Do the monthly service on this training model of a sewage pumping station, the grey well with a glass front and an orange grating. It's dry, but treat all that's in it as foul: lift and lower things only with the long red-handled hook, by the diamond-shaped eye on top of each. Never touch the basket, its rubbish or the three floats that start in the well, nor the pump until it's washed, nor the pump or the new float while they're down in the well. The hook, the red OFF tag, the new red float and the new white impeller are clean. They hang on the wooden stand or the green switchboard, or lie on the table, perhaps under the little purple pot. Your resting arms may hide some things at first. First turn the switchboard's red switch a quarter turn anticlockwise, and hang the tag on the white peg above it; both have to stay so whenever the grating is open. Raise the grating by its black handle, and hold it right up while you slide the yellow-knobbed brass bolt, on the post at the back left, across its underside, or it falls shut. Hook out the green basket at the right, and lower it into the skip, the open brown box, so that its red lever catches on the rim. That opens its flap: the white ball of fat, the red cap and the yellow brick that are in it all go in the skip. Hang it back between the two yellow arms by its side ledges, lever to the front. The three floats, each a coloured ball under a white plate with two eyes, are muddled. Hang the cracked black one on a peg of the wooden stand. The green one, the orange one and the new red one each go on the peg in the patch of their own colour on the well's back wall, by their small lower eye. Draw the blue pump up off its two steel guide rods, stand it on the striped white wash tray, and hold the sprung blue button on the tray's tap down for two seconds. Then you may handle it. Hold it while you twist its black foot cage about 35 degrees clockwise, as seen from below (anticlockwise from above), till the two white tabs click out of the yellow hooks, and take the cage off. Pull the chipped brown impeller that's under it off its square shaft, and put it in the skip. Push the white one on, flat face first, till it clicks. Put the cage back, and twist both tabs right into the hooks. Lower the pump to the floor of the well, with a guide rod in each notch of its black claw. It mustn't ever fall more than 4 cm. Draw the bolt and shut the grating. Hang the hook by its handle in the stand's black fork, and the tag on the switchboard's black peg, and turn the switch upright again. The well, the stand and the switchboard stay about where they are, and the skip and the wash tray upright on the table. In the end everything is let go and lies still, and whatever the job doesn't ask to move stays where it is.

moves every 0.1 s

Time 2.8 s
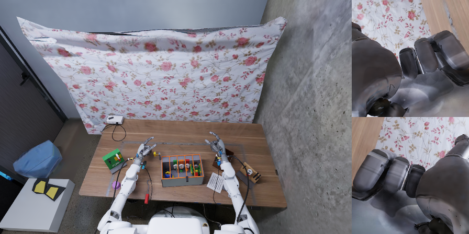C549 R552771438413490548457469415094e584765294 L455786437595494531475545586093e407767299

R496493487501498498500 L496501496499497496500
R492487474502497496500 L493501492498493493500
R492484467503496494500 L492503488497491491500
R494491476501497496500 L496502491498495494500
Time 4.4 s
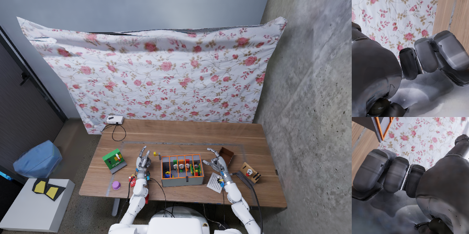C549 R543764395407499537464480409094e599755258 L445784420569465564467563570093e415775274

R497505472500499499500 L495497487500494493500
R497504467501499499500 L493496485500492492500
R496505461501498499500 L493497482500491491500
R498506472 L496497487500494494500
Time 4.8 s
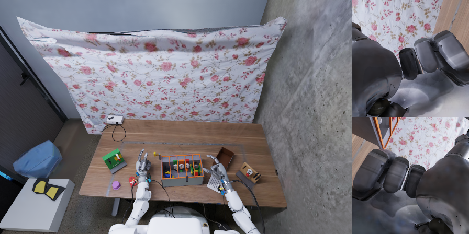C549 R541765383406499535466482408094e600751249 L442783415558459571466567566093e419776268

R497506473499499499500 L495497488500494494500
R496505468500499498500 L493497486501492493500
R495506462500498498500 L492497483501491491500
R497506473 L495499488500494494500
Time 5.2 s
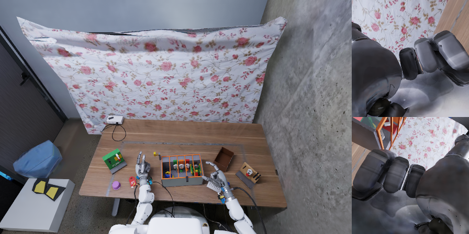C549 R539767371406501533467483407094e600747242 L438782410546454576466570563093e424777264

R497507473500499500500 L494499489500494494500
R496506468501499499500 L491498487500492493500
R495509462500499499500 L490498485501491492500
R497507473 L494498490501494494500
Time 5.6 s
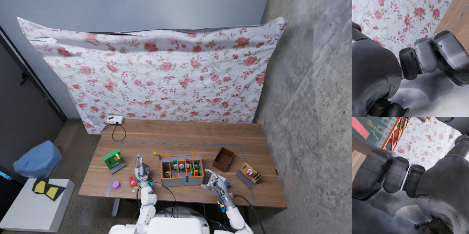C549 R536769359405502531469485406094e599744235 L434781405534450580466573560093e429777260

R497508474500499500500 L492500491500494494500
R495508469 L488500489500492493500
R494512464500498499500 L486500487501490492500
R496510474 L491500491501493494500
